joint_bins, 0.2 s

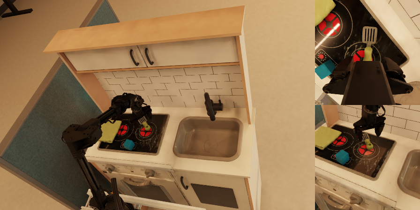R joints -2 17 11 15 54 -60, 359 19 59, 12 17 -98, 77 -64 -1, 56. Camera -180 -503 857, 55 43 -71, 29 -90 -32

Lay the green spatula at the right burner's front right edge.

129 134 131 130 119 126 255
